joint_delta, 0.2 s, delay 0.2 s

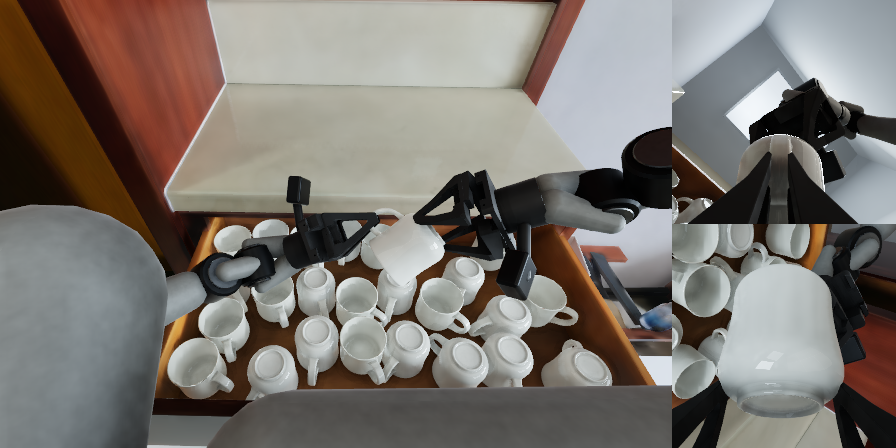R joints -58 81 -69 -126 -50 -37 0, 374 -84 289, 18 79 -58, -5 60 80, 67. L joints -14 56 -45 -113 90 10 -64, 406 -2 278, 7 -88 47, -62 33 71, 9. Torso joints 703. Base. Camera 64 57 624, 70 -2 -72, -1 -100 1

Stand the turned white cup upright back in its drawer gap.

R499500500498500500500521 L500499500501500500500491 B500500500
